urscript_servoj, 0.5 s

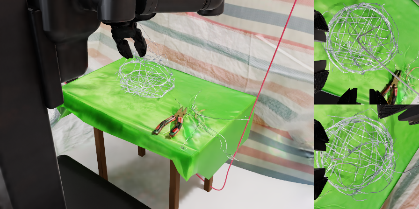R joints -87 -22 100 -122 -140 16 -87, 341 29 193, 42 1 -91, 46 -86 20, 29. L joints -86 53 -79 -106 74 78 -31, 401 154 222, -10 -41 -91, -84 -45 30, 30. Camera -578 -798 755, 66 52 -54, 62 -78 0
servoj([-1.5123, -0.3873, 1.7509, -2.1306, -2.4455, 0.2830, -1.5188]) # right
rq_move(167) # right
servoj([-1.5055, 0.9176, -1.3754, -1.8578, 1.2879, 1.3563, -0.5416]) # left
rq_move(162) # left

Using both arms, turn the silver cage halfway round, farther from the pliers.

servoj([-1.5518, -0.3703, 1.7818, -2.1216, -2.4671, 0.2614, -1.4971]) # right
rq_move(163) # right
servoj([-1.5747, 0.9093, -1.4649, -1.8419, 1.3225, 1.3206, -0.5372]) # left
